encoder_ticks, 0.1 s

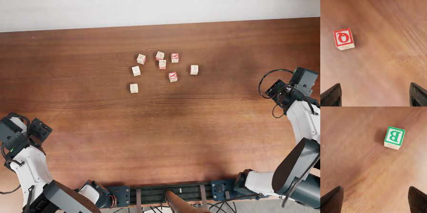R joints -28 87 52 -21 7 20, 321 -439 105, 42 -35 -84, -75 -66 -9, 68. L joints 46 73 40 -21 4 -4, 230 472 110, 44 37 -82, 73 -68 9, 69. Camera 23 31 897, 34 -1 -94, -6 -100 -1
1730,3039,2634,1808,2129,2278,68,2574,2883,2502,1807,2092,2004,69

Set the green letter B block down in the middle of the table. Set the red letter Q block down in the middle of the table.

1708,3146,2764,1739,2168,2331,68,2595,2983,2600,1772,2036,1961,68
